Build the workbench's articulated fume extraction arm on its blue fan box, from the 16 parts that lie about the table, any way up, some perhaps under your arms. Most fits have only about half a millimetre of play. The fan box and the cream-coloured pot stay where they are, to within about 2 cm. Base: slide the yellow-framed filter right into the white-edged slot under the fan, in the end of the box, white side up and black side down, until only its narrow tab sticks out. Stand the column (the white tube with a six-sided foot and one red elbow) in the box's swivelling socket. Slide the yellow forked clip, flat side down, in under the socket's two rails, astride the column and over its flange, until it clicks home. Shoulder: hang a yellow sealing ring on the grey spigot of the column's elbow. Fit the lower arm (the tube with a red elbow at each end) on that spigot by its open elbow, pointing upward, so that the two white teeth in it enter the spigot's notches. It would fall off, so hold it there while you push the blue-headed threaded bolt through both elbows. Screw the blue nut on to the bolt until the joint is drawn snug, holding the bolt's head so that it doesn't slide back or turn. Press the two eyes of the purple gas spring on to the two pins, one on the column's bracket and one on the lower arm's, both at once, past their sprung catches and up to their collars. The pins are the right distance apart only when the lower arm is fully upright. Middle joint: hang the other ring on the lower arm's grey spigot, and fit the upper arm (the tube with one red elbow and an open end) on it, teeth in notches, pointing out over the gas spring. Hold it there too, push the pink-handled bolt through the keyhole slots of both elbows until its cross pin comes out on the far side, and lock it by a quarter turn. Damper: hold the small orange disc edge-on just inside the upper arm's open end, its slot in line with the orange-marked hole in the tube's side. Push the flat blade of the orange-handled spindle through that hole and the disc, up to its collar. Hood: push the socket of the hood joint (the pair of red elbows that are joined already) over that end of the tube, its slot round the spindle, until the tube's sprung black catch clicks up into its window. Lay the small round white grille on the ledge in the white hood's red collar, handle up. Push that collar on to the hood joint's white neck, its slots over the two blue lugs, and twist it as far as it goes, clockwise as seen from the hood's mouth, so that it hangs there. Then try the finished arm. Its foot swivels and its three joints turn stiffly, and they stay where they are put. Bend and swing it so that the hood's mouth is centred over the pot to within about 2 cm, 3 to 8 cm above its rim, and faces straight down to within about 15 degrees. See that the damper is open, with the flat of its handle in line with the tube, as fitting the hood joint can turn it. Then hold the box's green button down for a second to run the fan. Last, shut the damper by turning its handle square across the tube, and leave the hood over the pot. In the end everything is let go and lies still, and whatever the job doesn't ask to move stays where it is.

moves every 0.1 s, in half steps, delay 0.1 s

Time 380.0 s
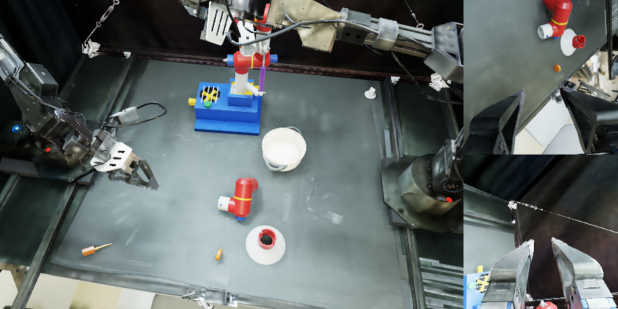C558 R478595401428527563529428564023 L455660326560579488568442454048

R480596384485484452500 L413546434541524517500
R488592385485482454500 L412546438545522512500
R495590385487482453500 L412548438546520508500
R502586384489478454500 L407548441546522502500
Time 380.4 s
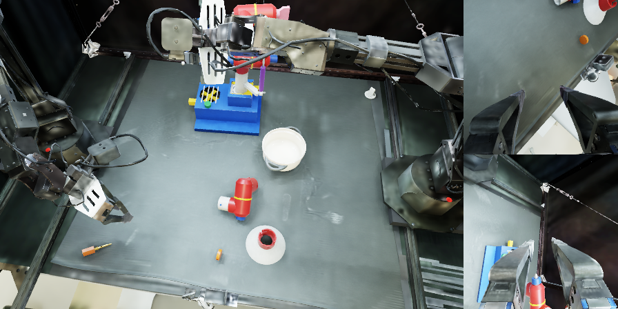C558 R475611382434552554501429570023 L440669315551586502563464431048

R505584381489474455500 L404546442546522497500
R511580381489472455500 L399544449546522491500
R514578380489470455500 L399542457543522486500
R519578377488468457500 L407536470538520484500
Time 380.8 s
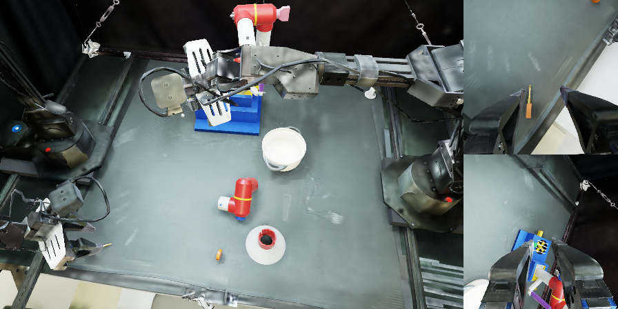C558 R476626362444573540470437572023 L423678305554582520552486416048

R524576377488468457500 L416530480531518484500
R525574377487466459500 L436520488523512485500
R529576379489464460500 L451514495517508487500
R530578381489464460500 L473504499509504493500
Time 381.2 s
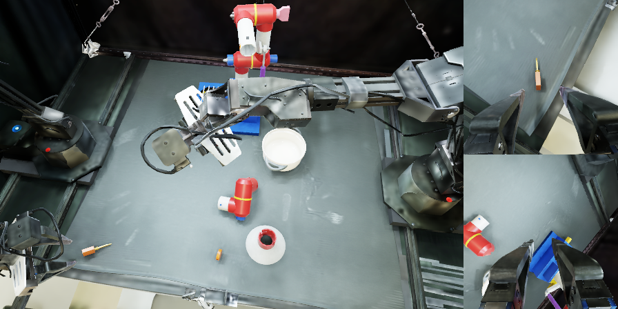C558 R480640341459588525442454567023 L409684300564572527541498409048

R530580383488464462500 L487498502
R527590391490466464500 L498496506
R527596397489468466500 L498494506
R527596401488468468500 L498494506
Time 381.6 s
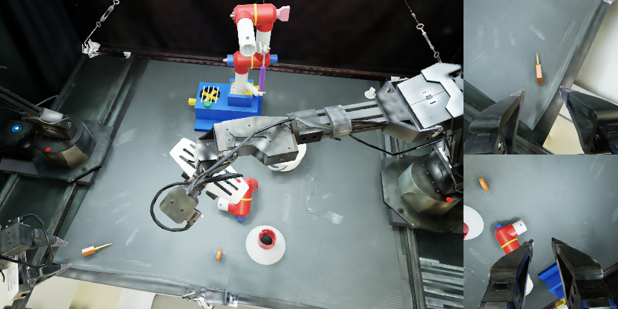C558 R485657320478597511419476553023 L407685300566570528539500408048

R530590407490470469500 L496494505
R530578417491474473500 L498494506
R530564428491478478500 L499496504
R526550441492482482500 L499496504
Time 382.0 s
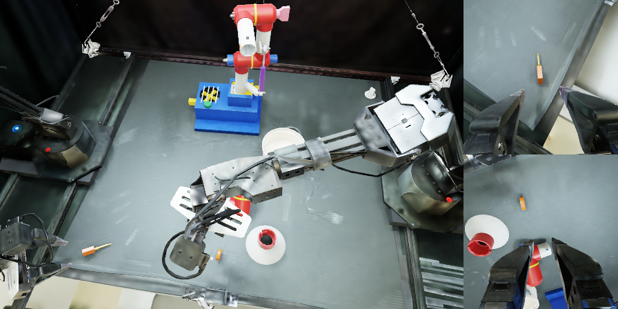C558 R488671308492600504410491542023 L407684300566569529540500408048

R525542449493484485500 L499498504
R518524468495488490500
R512508479498494495500
R507498488
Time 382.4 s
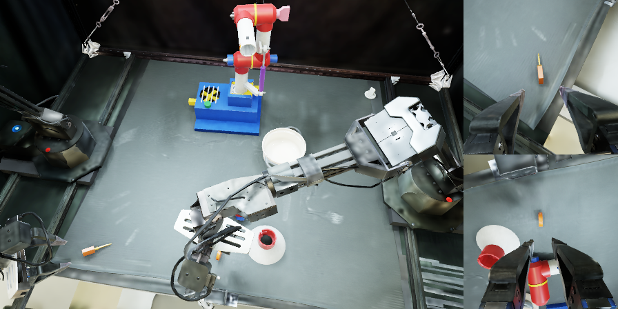C558 R491678302499600500406499535023 L407684300566570529540500408048

R505496491
R505496491
R507498492
R505496493
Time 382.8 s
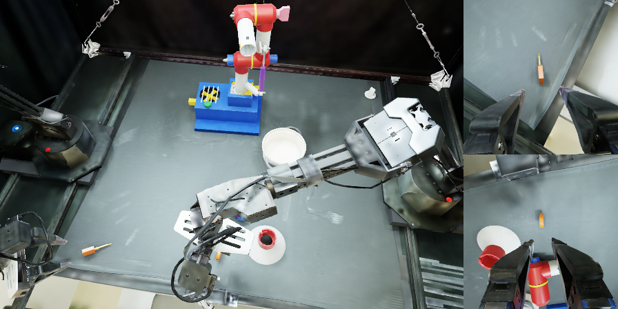C558 R491678301499600500406499535023 L407684301566569529540500408048

R503498497
R503498497
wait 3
R498518499
R496534501
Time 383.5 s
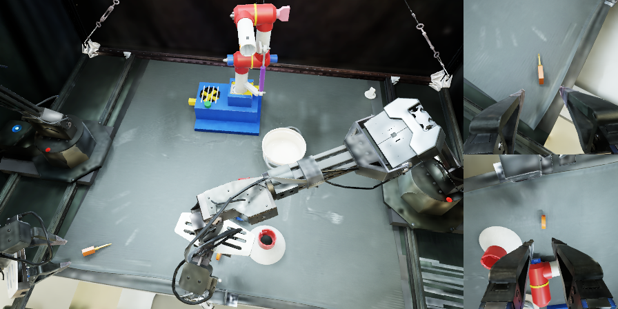C558 R492678300500600500406500534023 L407684301566570529540500408048

R499538502
R501542504
R501540503
R501540503
